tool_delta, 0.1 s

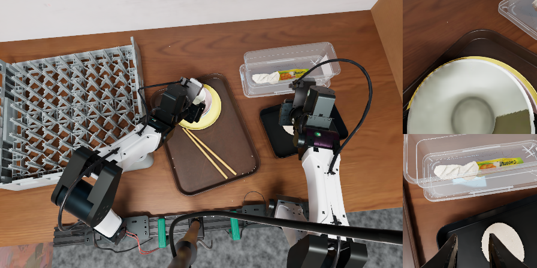R 261 732 320, 1 72 70, 100 1 -2, 25. L -35 808 376, 38 63 68, 85 4 -52, 74. Camera 906, -1 96 29, 100 1 0

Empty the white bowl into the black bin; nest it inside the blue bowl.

R500500500500500500501 L496501502499499499517
